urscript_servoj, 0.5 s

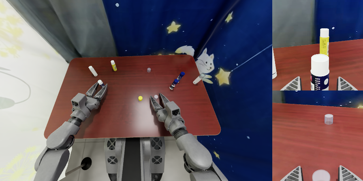R joints -105 -7 -3 -124 -1 -26 10, 342 -149 24, 85 24 -47, 27 -96 0, 51. L joints 94 6 -4 -102 -2 3 -19, 421 194 43, 93 -28 -26, -29 -96 0, 50. Base. Camera 129 -35 563, 43 2 -90, -1 -100 -2
servoj([-1.8286, -0.1172, -0.0510, -2.1612, -0.0168, -0.4540, 0.1829]) # right
rq_move(147) # right
servoj([1.6336, 0.1089, -0.0772, -1.7804, -0.0406, 0.0520, -0.3367]) # left
rq_move(148) # left
set_base([0.000, 0.000, 0.0000])

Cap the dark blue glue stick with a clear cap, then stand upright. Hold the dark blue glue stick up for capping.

servoj([-1.8247, -0.1209, -0.0509, -2.1657, -0.0168, -0.4693, 0.1901]) # right
rq_move(255) # right
rq_move(255) # left
